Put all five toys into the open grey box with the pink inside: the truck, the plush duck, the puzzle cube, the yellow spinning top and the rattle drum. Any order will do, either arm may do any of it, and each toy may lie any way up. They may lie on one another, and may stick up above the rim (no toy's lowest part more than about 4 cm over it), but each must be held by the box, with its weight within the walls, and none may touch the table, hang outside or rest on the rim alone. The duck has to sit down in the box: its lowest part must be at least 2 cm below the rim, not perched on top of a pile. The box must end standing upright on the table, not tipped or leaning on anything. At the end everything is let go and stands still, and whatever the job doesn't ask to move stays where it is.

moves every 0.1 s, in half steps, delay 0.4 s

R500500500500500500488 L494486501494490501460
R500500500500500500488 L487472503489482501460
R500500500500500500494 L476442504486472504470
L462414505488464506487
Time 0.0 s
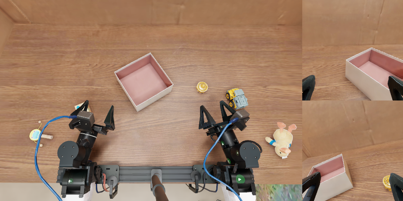C572 R559652297468501595588536529093 L456651298523508597597490478093

R503504505495502496500 L438412506485456503494
R508508512490504490500 L420416507483450502500
R511510514487504487500 L415424503482450500500
R513494516490506484500 L415430503481452498500
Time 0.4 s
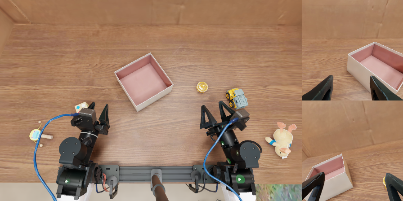C572 R559652297468501595588536529082 L456650298516521596599491486042

R515476517495506483500 L419440498483458496500
R516470518497506482500 L423446497482462493500
R519474521495508481500 L428454493482466490500
R520474524494508479500 L435458494483470489500
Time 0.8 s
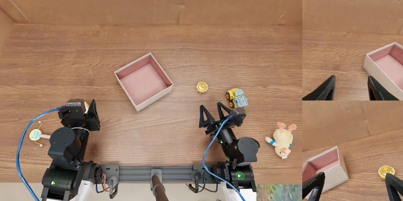C572 R560659299470514594590536523082 L444642297492537592599494511042

R518476525492508478500 L441468491483472486500
R515478525491506480500 L445472491484474485500
R513478526491506480500 L443476487484472485500
R513478529491504480500 L440480485484470485500
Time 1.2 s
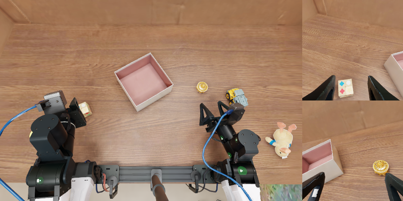C572 R561661301472524593593533520082 L432639295475551583595495532042

R512478530489504478500 L438486481487470484500
R510480529489504478500 L437490480487468484500
R510480532489504478500 L441498478487468484500
R512480533489504478500 L441502478487468484500
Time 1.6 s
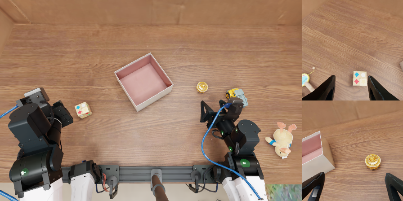C572 R563664303477538590595527513082 L421639290465565567587495549042

R511480534488504480500 L443508475488466483500
R511480534488502480500 L445512473490466481500
R511480534488502480500 L449516474490464481500
R509482536490502481500 L451522475490464481500
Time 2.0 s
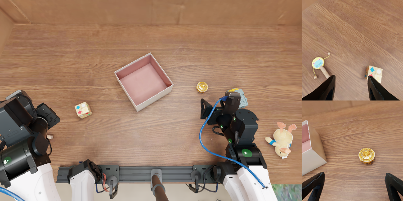C572 R565667306483553583598519507082 L409644283460578548573496568042

R508484538488502483500 L452528477490464481500
R508484538487502481500 L453532475490462481500
R507482539487502481500 L458536479491460480500
R507484539488502483500 L460538483494460479500
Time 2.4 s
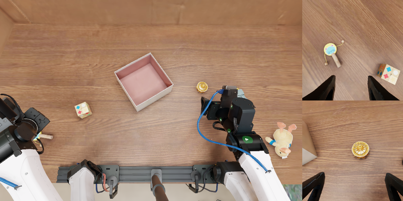C572 R567671308488565575599513504082 L402650277462587532560497580042

R505486538487504484500 L463542488494460479500
R504488537489504486500 L469542493495462481500
R502482535496502489500 L474528500500470487500
R502482532501502493500 L476520504501476493500
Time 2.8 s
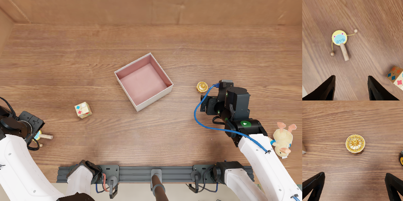C572 R568674311495577564600506501082 L397660271471594516543498590042

R499482530503502497500 L477518507503482497500
R496484530 L478520505501484496500
R496482527504500498500 L482518503500486497500
R496480527 L485516503500488497500
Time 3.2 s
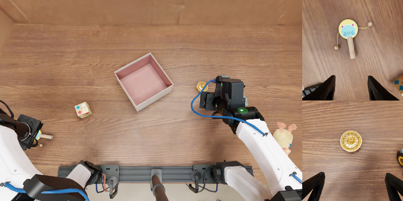C572 R569677313500584555600501499082 L395669268481598505528500596042

R496478530506500499500 L486516504501490498500
R494478529 L486516501501490498500
R494478529506500499500 L487518500500490497500
R494478529506500499500 L491520498498490496500
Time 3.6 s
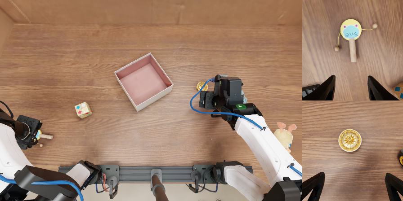C572 R569679314501585552600500499082 L393672268484599503522501598042

R496476527507500501500 L493516499500492497500
R495476525508500499500 L494510501500494500500
R495474525508500499500 L494508501
R497474523508500499500 L494506501
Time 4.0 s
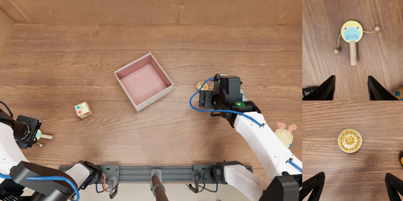C572 R569680315501586551600500499082 L392674268485599502519501598042

R495474525508500499500 L496506499
R495474525508500499500 L496506499
R495474525508500499500 L496506499
R495474525508500499500 L494506501
